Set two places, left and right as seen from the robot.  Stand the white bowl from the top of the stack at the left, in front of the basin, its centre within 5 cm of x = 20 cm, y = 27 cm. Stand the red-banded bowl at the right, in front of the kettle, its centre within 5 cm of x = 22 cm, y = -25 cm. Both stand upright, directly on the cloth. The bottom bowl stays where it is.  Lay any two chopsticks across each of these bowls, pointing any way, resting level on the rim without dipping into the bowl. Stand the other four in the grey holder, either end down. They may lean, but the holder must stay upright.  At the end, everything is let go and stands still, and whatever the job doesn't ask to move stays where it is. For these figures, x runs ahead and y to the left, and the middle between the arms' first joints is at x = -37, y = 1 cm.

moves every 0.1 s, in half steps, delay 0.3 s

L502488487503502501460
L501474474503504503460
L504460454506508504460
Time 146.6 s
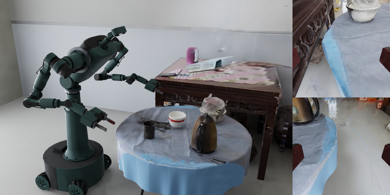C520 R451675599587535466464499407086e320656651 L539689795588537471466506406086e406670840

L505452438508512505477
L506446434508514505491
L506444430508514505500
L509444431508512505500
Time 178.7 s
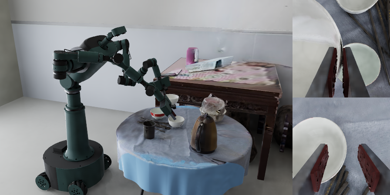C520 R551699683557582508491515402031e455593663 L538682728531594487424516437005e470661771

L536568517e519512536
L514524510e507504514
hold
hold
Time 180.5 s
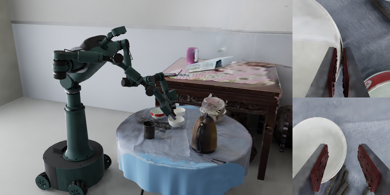C520 R551699683557582508491515402031e455593663 L551708730530594487424515436005e474666782

hold
hold
hold
L500500500500498500538
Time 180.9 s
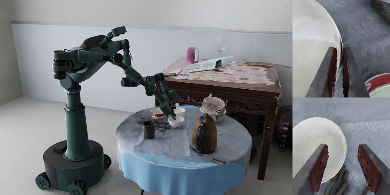C520 R551699683557582508491515402031e455593663 L551708730531594486424515436005e474666782

L500500500500498500538
L501500502500500500524
L500500500500500500506
hold
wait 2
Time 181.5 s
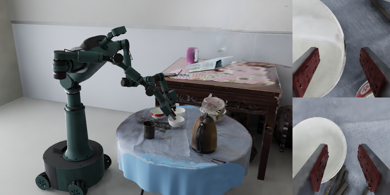C520 R551699683557582508491515402031e455593663 L551708730531594486425515436041e474666781

L497478503
L492458507
L471446525
L451438541
L441442547503500501500
L437444550
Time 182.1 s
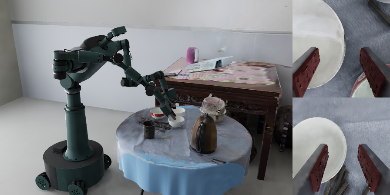C520 R551699683557582508491515402031e455593663 L549705731530594487425515436041e474666781

L437444550
L437444550
L437444550
L437444550
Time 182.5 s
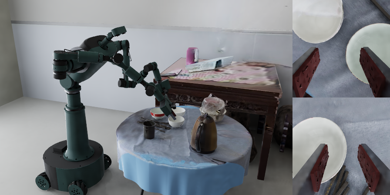C520 R551699683557582508491515402031e455593663 L536689742531594487425516436041e468669782

L445452543
L454458538e495496487
L475478520e493496488
L494496502
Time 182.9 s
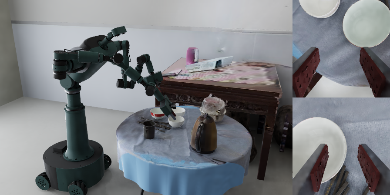C520 R551699683557582508491515402031e455593663 L523676753530594487425516436041e466670781

hold
hold
R474506552503490508500e496498512
R409518659503466525500e483496547
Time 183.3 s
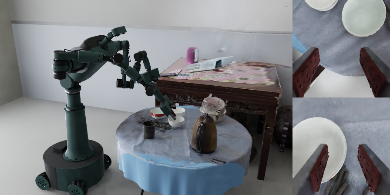C520 R551699683557582508491515402031e454593664 L518672757530594487425516436041e465669780

R355520716499450532500e470494570
R375510665496460525500e474494556
R447502566498484511500e489498523
R493500509
hold
